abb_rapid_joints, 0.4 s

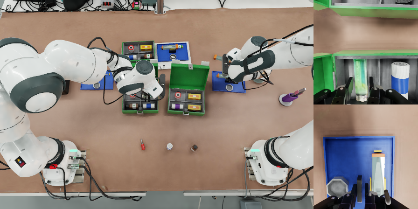R joints 26 14 -10 -147 8 162 -75, 426 -405 28, 0 1 -100, 100 -9 0, 18. L joints -47 26 -7 -127 17 155 23, 332 84 27, 8 0 -100, -100 2 -8, 33. Camera -99 25 1034, 35 1 -94, 0 -100 -1
T_ROB_R: MoveAbsJ [26.5,13.8,-9.6,-147.3,8.3,161.5,-74.7], vmax, fine, tool0;
T_ROB_R: g_MoveTo 18.0;
T_ROB_L: MoveAbsJ [-46.8,26.1,-6.6,-127.5,17.2,154.9,22.8], vmax, fine, tool0;
T_ROB_L: g_MoveTo 32.6;

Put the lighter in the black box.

T_ROB_R: MoveAbsJ [26.5,13.6,-9.7,-147.7,8.1,161.5,-74.6], vmax, fine, tool0;
T_ROB_R: g_MoveTo 18.7;
T_ROB_L: MoveAbsJ [-46.9,26.9,-6.5,-126.9,17.3,155.2,22.7], vmax, fine, tool0;
T_ROB_L: g_MoveTo 33.0;
